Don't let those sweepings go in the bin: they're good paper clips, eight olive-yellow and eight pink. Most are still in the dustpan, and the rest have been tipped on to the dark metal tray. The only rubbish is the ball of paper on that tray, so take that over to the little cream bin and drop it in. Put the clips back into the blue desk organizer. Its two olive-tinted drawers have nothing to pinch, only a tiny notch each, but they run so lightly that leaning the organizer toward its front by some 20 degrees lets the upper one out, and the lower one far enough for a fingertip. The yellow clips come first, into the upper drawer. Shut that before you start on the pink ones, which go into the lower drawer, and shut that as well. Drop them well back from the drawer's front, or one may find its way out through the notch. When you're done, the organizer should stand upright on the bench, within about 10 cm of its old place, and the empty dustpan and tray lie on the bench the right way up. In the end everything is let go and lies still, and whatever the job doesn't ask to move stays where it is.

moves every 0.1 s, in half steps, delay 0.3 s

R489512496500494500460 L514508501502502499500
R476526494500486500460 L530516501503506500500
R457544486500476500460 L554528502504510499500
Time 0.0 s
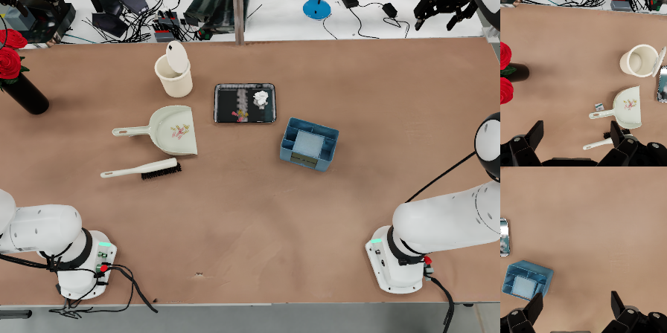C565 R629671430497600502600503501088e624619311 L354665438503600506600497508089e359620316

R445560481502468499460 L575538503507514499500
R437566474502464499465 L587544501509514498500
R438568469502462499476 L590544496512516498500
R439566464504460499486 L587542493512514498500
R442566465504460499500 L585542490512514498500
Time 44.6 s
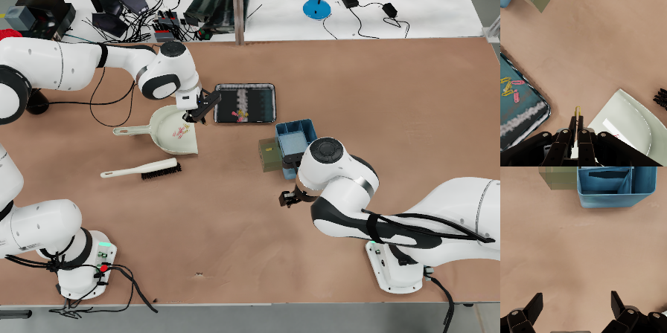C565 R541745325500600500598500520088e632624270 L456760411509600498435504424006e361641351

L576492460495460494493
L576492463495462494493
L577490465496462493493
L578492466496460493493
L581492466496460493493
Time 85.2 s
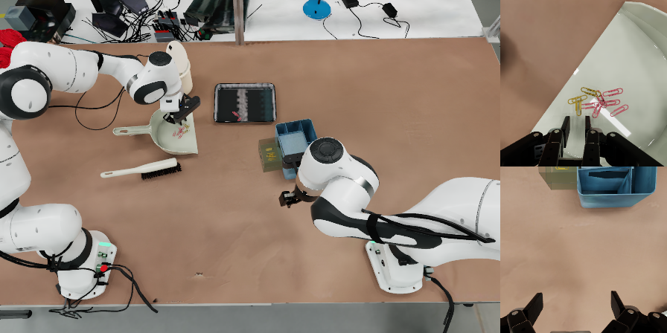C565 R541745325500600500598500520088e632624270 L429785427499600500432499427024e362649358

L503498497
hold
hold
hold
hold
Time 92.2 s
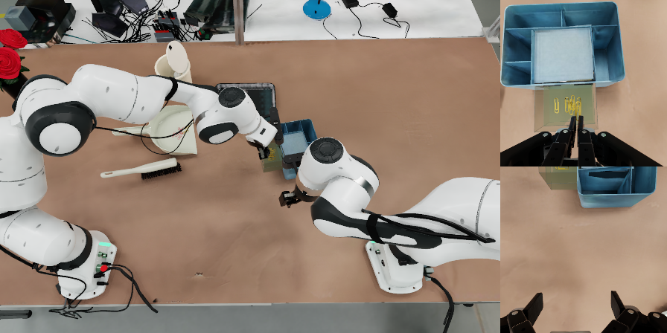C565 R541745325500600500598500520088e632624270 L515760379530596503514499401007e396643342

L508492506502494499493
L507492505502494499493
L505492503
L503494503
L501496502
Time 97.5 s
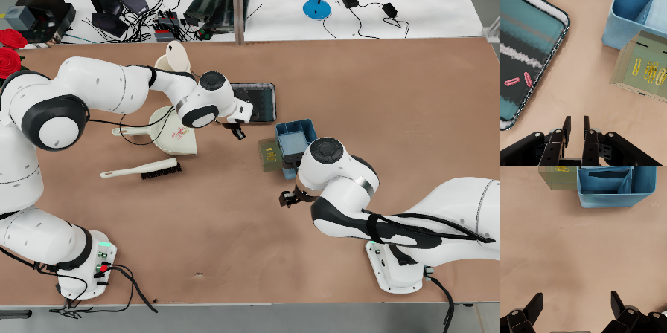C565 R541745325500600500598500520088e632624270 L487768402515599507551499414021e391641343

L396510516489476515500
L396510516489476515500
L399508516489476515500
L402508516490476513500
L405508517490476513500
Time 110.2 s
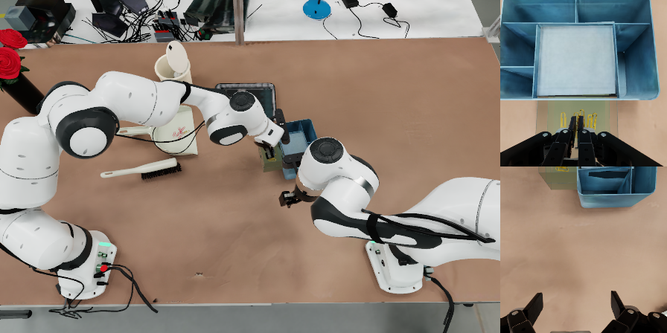C565 R541745325500600500598500520088e632624270 L520771385528596505519500402011e404652344

L501452502
L488428505
L471410503497498503500
L438426507494496508500
L409450513493494514500
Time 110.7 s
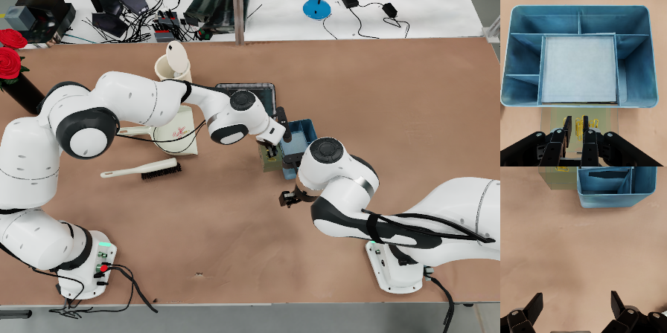C565 R541745325500600500598500520088e632624270 L523768386530595507520501402019e404651344

L389478514491494515500
L380496509491496515500
L379506504491496515500
L381508500490496516500
L384510498490494516500
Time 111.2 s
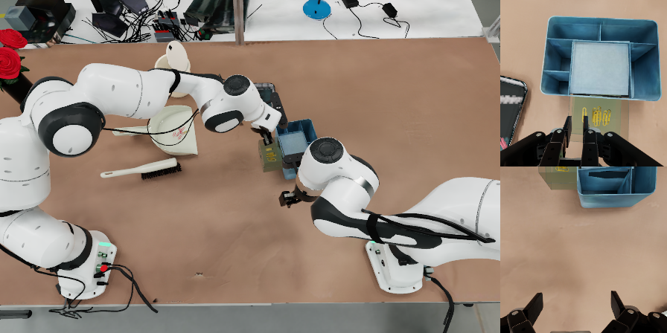C565 R541745325500600500598500520088e632624270 L516758393528596509525501403019e399646343

L385512499490494516500
L386514501490494516500
L386516503490494516500
L386516503491494518500
L387516505491494518500
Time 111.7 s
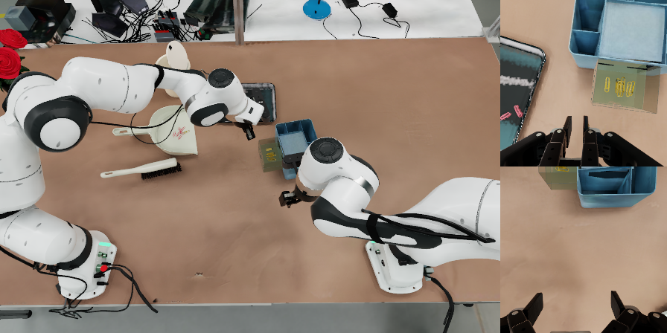C565 R541745325500600500598500520088e632624270 L499762399521597507532500405019e393642343

L389516504493494516500
L389516504491494515500
L389516504491494515500
L388516502490494516500
L390516502490494516500
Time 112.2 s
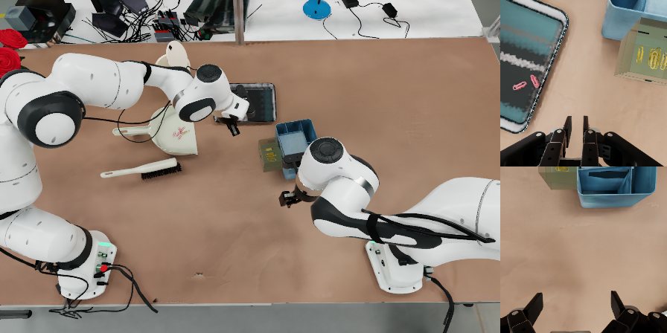C565 R541745325500600500598500520088e632624270 L483767405513599506538500408019e388641344

L392516501490494516500
L392514501490494516500
L392514501491496515500
L393514503490496513500
L393514503490496513500
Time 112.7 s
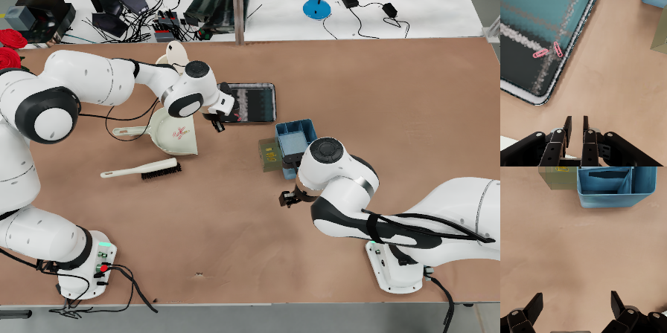C565 R541745325500600500598500520088e632624270 L467773411506600504545501411019e385641346

L396518500490496513500
L407518497490496513500
L429514489492498512500
L442516486492502509500
L452518485492504506500
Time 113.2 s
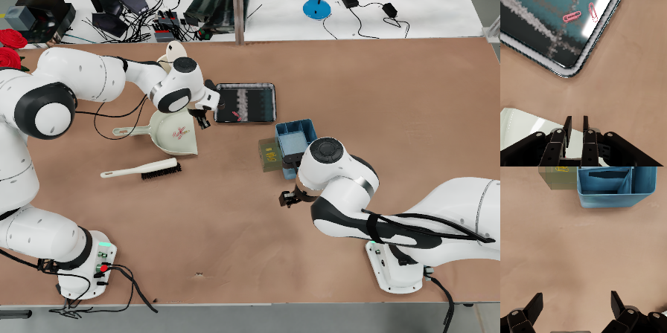C565 R541745325500600500598500520088e632624270 L450777417499600501551502414019e382641347

L454520486494506505500
L462516485493506504500
L466516484494506502500
L472516485494506502500
L472516485496506501500
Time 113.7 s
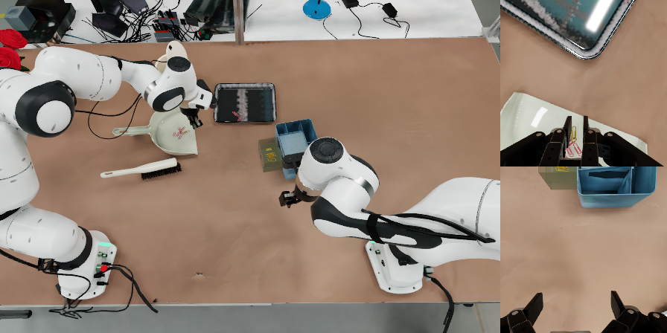C565 R541745325500600500598500520088e632624270 L442780419495600500554503416019e381641348

L474516485496508501500
L473516486494508499500
L476516486496506498500
L480514485496506498500
L484510484496506498500
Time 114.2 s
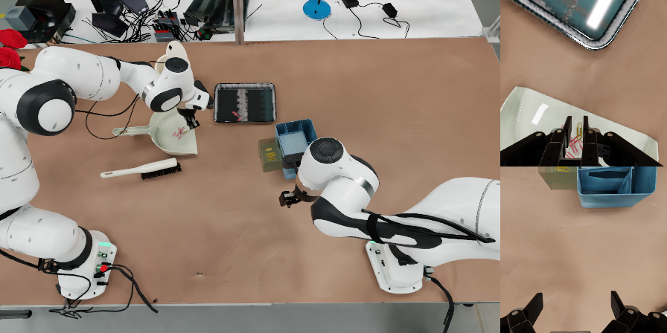C565 R541745325500600500598500520088e632624270 L439782420494600499554503416019e380642349

L489506483496506498500
L492504484496508498500
L492504484496508498500
L492504484496506498500
L493502485
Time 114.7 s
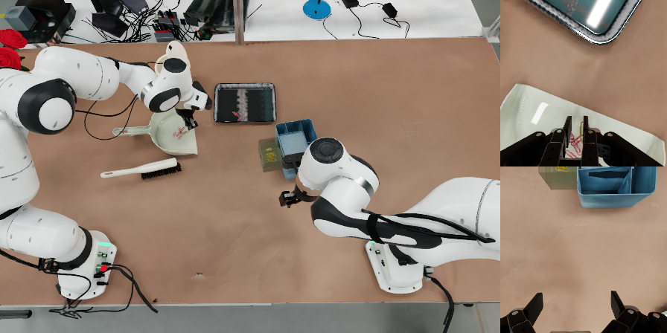C565 R541745325500600500598500520088e632624270 L437784420494600499554502416019e380643350

L497500487
L500498490
L502496493
L502494496
L502494496
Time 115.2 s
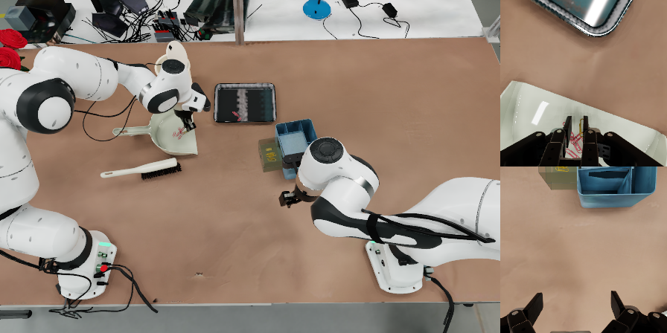C565 R541745325500600500598500520088e632624270 L436785419494600498551501414019e379643350

L500494497
L499494498
L499496498
L497496500
hold
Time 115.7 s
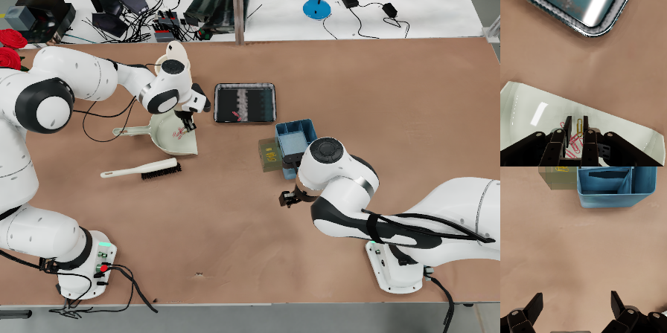C565 R541745325500600500598500520088e632624270 L436785418495600497551500414019e379643350

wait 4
L500504500501498502500
L500508500501494502500
L500512500
L501514502
L500514503
L501516504
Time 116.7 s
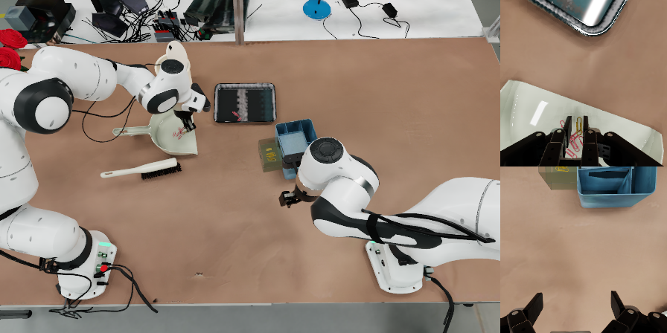C565 R541745325500600500598500520088e632624270 L436784418495600497552500414019e378642350

L504518505
L505520506
L505520506
L505522506
L506522508
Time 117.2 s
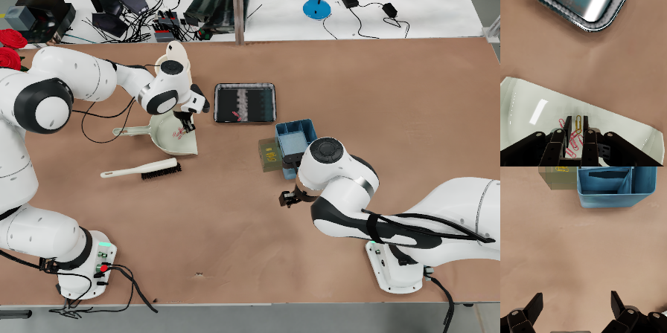C565 R541745325500600500598500520088e632624270 L435785417494600497552500415019e378642350

L508520506
L509518508
L509518508
L509516508503496500481
L509516508503496500481
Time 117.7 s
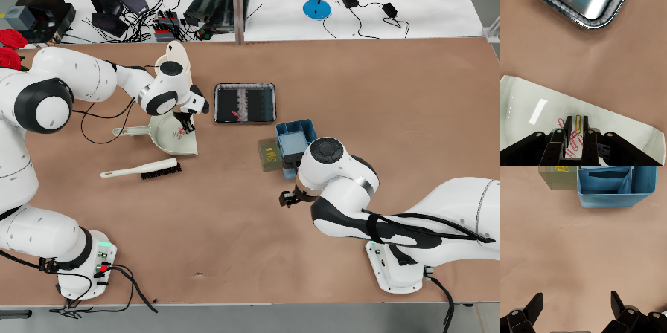C565 R541745325500600500598500520088e632624270 L435786417494600497552500415019e378642350

L506514508503498500484
L505510509501500502495
L504492507
L504474507
L513456503
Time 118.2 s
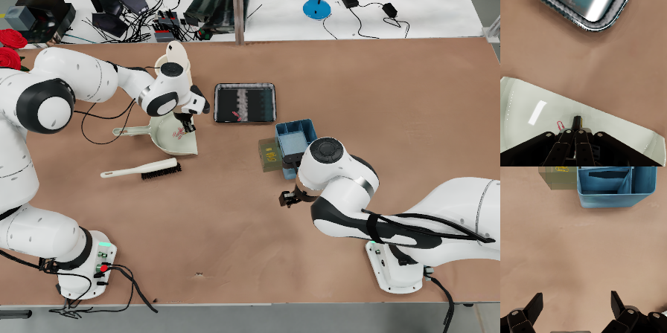C565 R541745325500600500598500520088e632624270 L435787417495600497553501416000e379643350

L523438496500502500500
L538422484500504500500
L551410474499506498500
L556404467499506498500
L556404464497506500500
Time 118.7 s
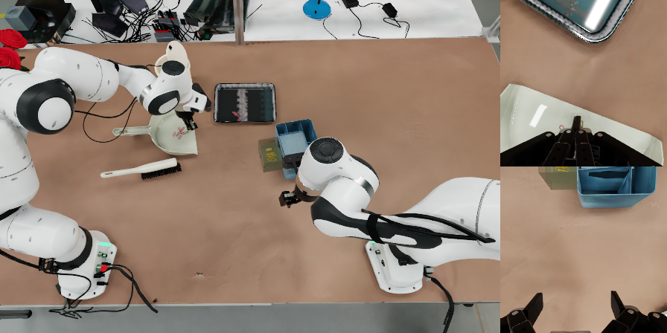C565 R541745325500600500598500520088e632624270 L438784419496600499553502415000e379642349

L556406464497506500500
L554410465496506498500
L557414466496506498500
L559420464496506498500
L565432462497508497500
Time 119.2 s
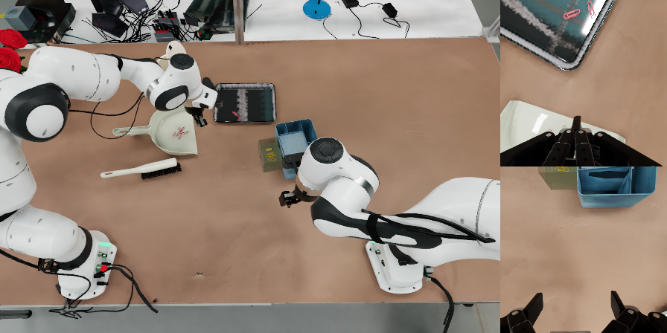C565 R541745325500600500598500520088e632624270 L451771415499600501549502413000e381638344

L571442460498510494500
L575458459498512491500
L578470459500512490500
L582478461500512490500
L588484466500512487500
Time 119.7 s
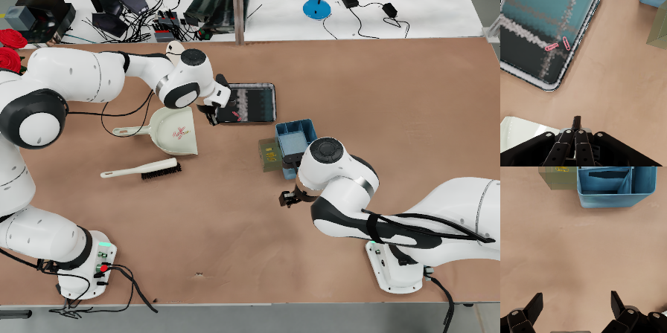C565 R541745325500600500598500520088e632624270 L465761410503600503544501410000e383636340

L594488469501512486500
L596492472501512486500
L596494472501512486500
L596494475501512486500
L597494477503512485500
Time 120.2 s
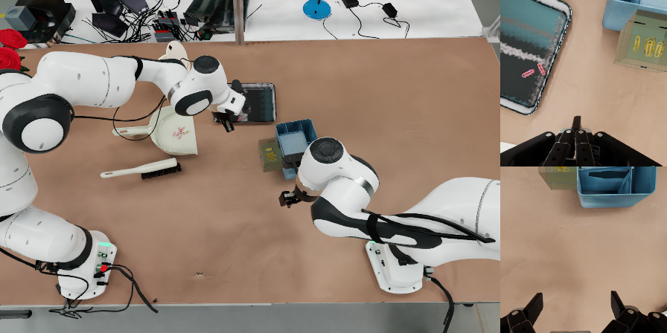C565 R541745325500600500598500520088e632624270 L481759403510599504537500407000e387636339

L597492479504512486500
L597492479504512486500
L596490481503512487500
L571490488502508490500
L563490492502508490500
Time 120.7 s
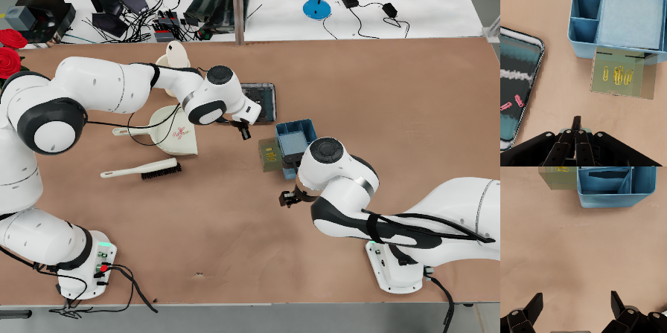C565 R541745325500600500598500520088e632624270 L498760396518598505529500404000e393640341

L557490497502506490500
L554488497501506492500
L549488496502506493500
L543488498501504494500
L538486499501504494500
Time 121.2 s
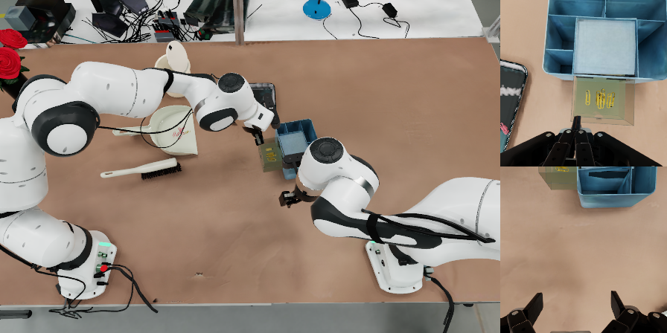C565 R541745325500600500598500520088e632624270 L510760392524597506524500403000e397644342

L533486502501504494500
L528486503501502494500
L527486501501502494500
L527486501501504494500
L525486502
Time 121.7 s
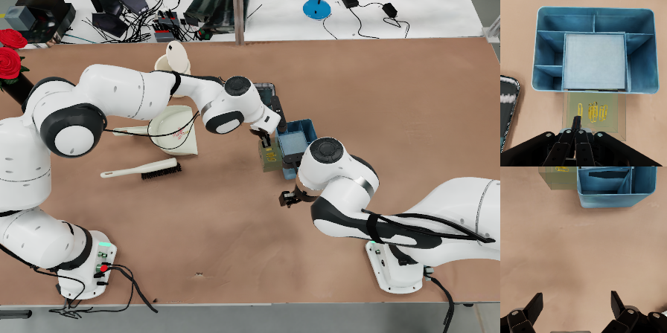C565 R541745325500600500598500520088e632624270 L517760390527596506521500402000e400647343

L521486503
L515486506
L511486507
L508484506
L508484506
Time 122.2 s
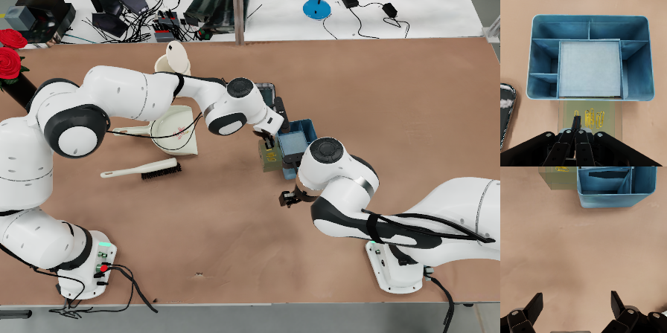C565 R541745325500600500598500520088e632624270 L520761389529596505520500402000e401648343

L505486506
L501492504
L497498503
L496502501
L494502499
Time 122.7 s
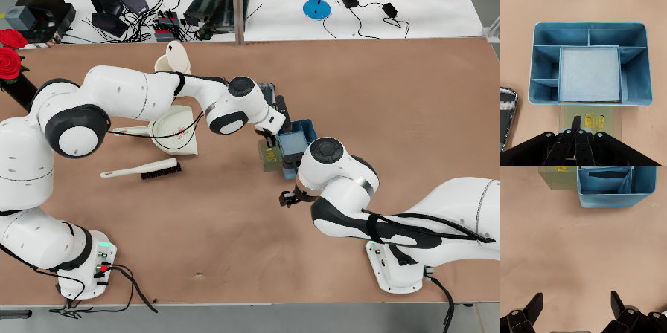C565 R541745325500600500598500520088e632624270 L521759390530595506520500402000e401648343

L496502498
hold
hold
hold
hold
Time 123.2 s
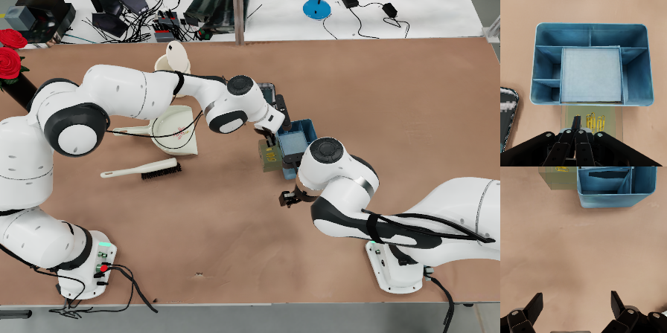C565 R541745325500600500598500520088e632624270 L521759390530595506520499402000e401648344

hold
hold
L477498506500498503520
L455498514498496504520
L430498522498492507516
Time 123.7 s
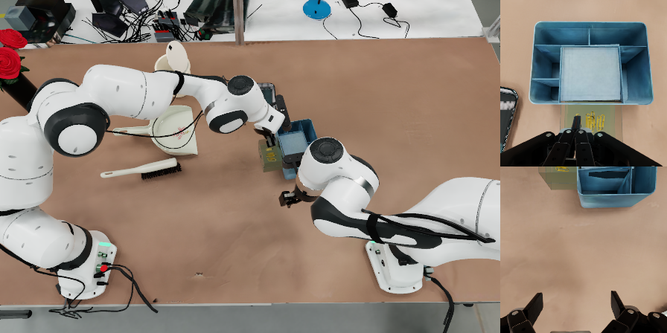C565 R541745325500600500598500520088e632624270 L521759390530595505519499402000e401648344

L410496523498492507507
L396498519498492510500
L391498512498490510500
L390502508496490511500
L390506505496490511500
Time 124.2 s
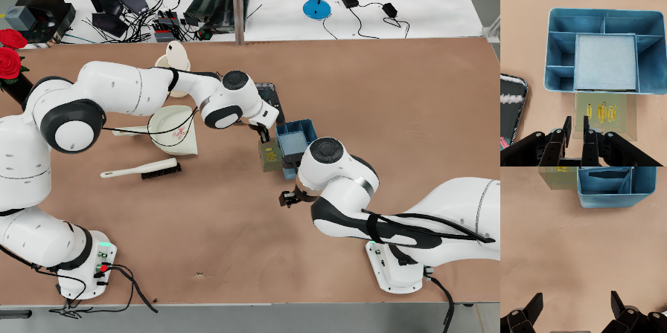C565 R541745325500600500598500520088e632624270 L514760395527596505522499403020e398647345

L393510506496488511500
L391514507496488511500
L393516508496488511500
L392518511496488511500
L392518514496488511500
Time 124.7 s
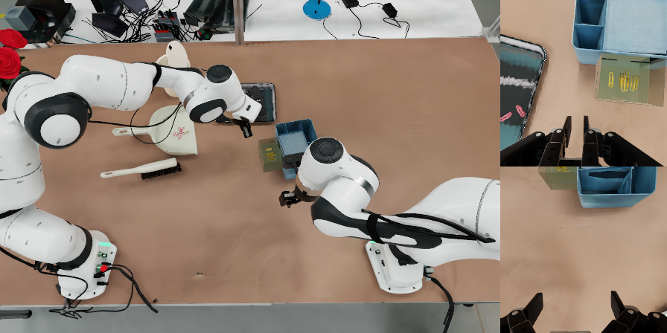C565 R541745325500600500598500520088e632624270 L497763401521598505528499404020e391643345

L394516513497488513500
L394516513497488513500
L395516511497488513500
L396516513499488511500
L396516513498488510500
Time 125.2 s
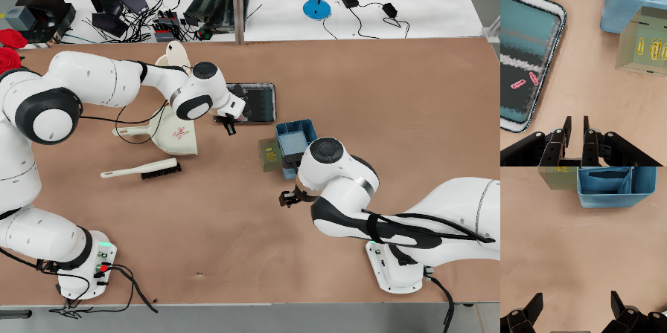C565 R541745325500600500598500520088e632624270 L480768406514599503534498406020e386641346

L395514514498488510500
L395514514496488511500
L396514513497488513500
L398514512497488513500
L402516511499488511500
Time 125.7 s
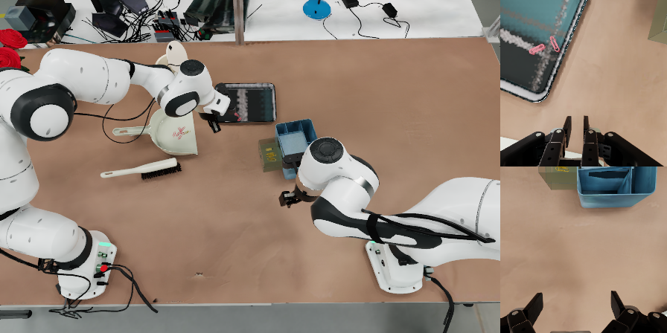C565 R541745325500600500598500520088e632624270 L464773411507600501540498409020e383641347

L411516509498490510500
L429512505499492508500
L440512503501496504500
L450514500
L455514499
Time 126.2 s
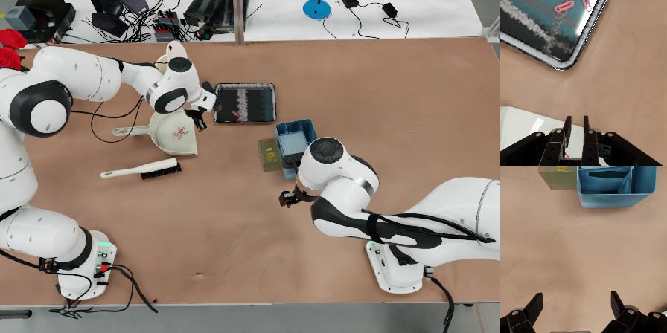C565 R541745325500600500598500520088e632624270 L448778415501600498547498412020e380641348

L466510500
L472510500
L476512502
L477514504
L478516505
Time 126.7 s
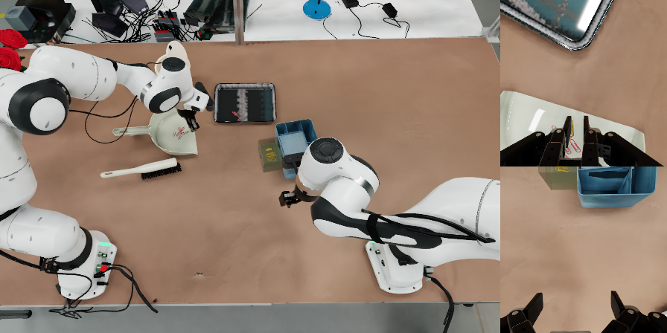C565 R541745325500600500598500520088e632624270 L441781416498600497548498412020e378641349

L478516505
L480518504
L484514503
L488510502
L493506501
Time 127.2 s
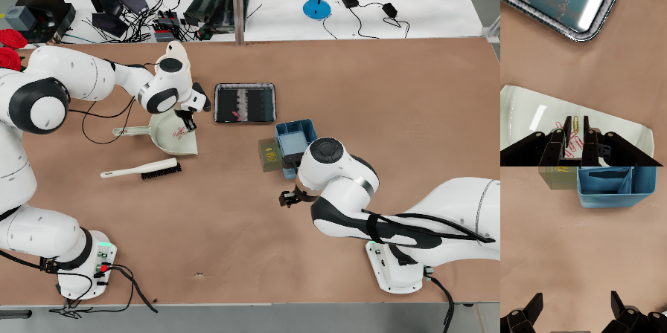C565 R541745325500600500598500520088e632624270 L438783417498600497548498412020e377641349

L493506501
L494504499
L494500499
L497496500
L499494498
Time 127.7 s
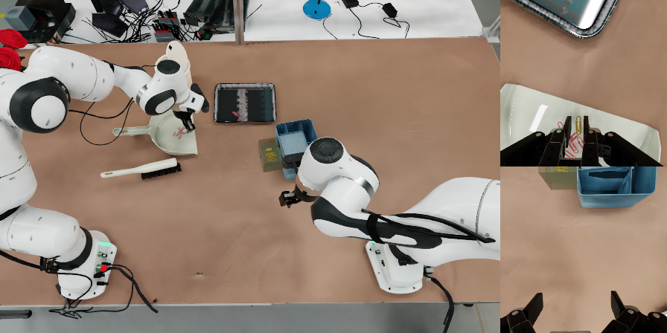C565 R541745325500600500598500520088e632624270 L437784417499600498548499412020e377641349

L499492498
L499494498
L499494498
L499496498
hold
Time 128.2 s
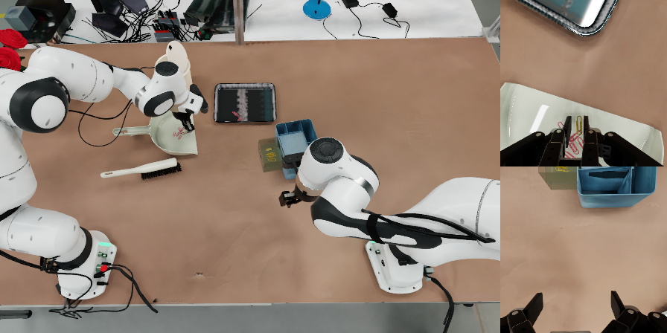C565 R541745325500600500598500520088e632624270 L436785417500600499548499412020e377641349

hold
hold
hold
L500504500498496501500
L502508499498492501500
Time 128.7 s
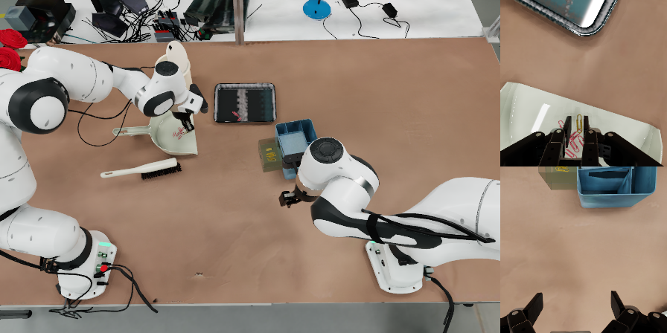C565 R541745325500600500598500520088e632624270 L436784417499600499548500412020e377641349

L502510499498488501500
L502512499498486501500
L504514499500490500500
L504516499500492500500
L506518501
L507520502
L507520502
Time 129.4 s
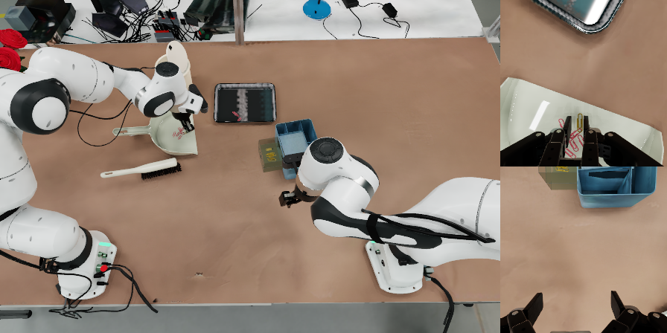C565 R541745325500600500598500520088e632624270 L435785417498600499551500414020e378641349

L508522504
L508524504
L508526504
L508522504
L508520504
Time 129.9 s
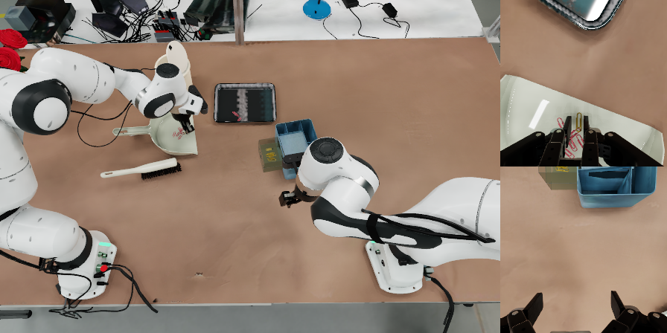C565 R541745325500600500598500520088e632624270 L435786416497600499552501415020e378641349

L508516504
L508516504
L508514504500498497480
L509514505500498497480
L507512505499498498484
